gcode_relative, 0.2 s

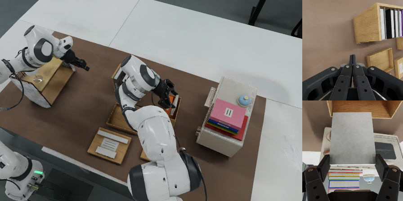R 563 -243 228, 11 -66 -75, 99 15 2, 74. L 591 292 202, 22 -50 -84, -14 -87 48, 1. Camera 5 -341 1189, 46 19 -87, 38 -93 0

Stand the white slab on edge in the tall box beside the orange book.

T1 G91 G1 X2.9 Y0.9 Z-5.0 A-2.0 B0.7 C-0.6 S34.1
T2 G91 G1 X0.0 Y0.0 Z0.0 A0.0 B0.0 C0.0 S1.3
